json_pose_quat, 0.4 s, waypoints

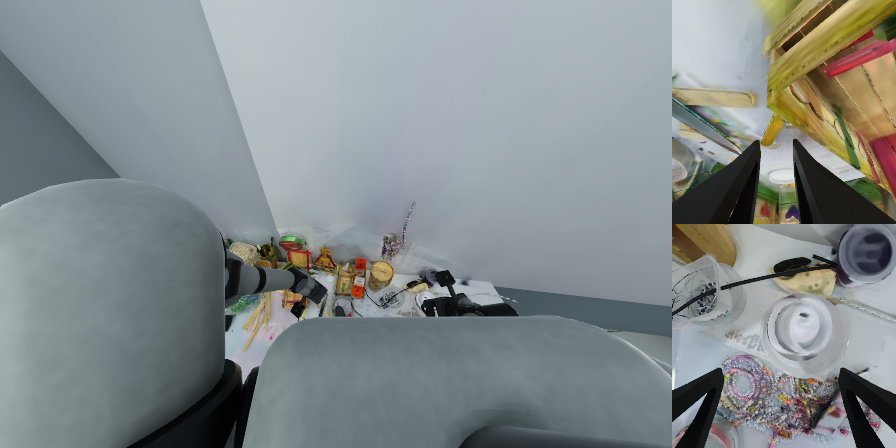R 304 -278 145, 44 8 -89, 17 -98 0, 89. L 408 130 17, 27 -20 -94, 61 80 1, 24. Base. Camera 65 59 788, 69 0 -72, 0 -100 0
{"right": {"position": [0.304, -0.278, 0.145], "rotation": [0.020, -0.969, -0.085, -0.230], "gripper": 0.089}, "left": {"position": [0.408, 0.130, 0.017], "rotation": [0.165, 0.315, 0.933, -0.052], "gripper": 0.024}, "base": [0.000, 0.000, 0.000]}

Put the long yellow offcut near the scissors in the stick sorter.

{"left": {"position": [0.405, 0.127, 0.014], "rotation": [0.160, 0.320, 0.932, -0.057]}}
